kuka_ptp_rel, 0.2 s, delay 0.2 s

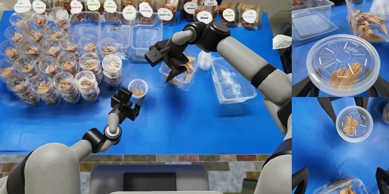R joints -45 32 -48 -89 -9 -3 -84, 456 -35 157, -25 37 -89, 80 60 2, 82. L joints 4 46 -44 -106 21 -14 9, 423 48 51, 81 -55 -21, -56 -83 0, 54. Camera 42 36 869, 41 -2 -91, -2 -100 2

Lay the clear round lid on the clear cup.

R: PTP_REL {A1 -0.28, A2 -0.01, A3 -0.22, A4 0.12, A5 0.23, A6 0.03, A7 0.19}
R: GRIP(81.7)
L: PTP_REL {A1 3.61, A2 0.98, A3 2.45, A4 -1.17, A5 0.49, A6 -1.32, A7 4.09}
L: GRIP(50.3)
